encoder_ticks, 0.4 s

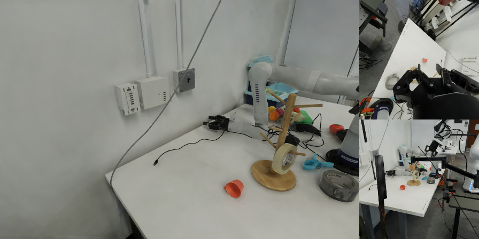R joints -4 -19 -22 -150 43 130 8, 439 -80 347, 36 50 -79, 77 32 56, 55. Camera 428 471 551, 70 -55 -45, -64 -77 -5
2003,1827,1794,346,2534,3528,2134,55

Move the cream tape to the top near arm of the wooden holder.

2019,1939,1727,339,2793,3556,2064,55
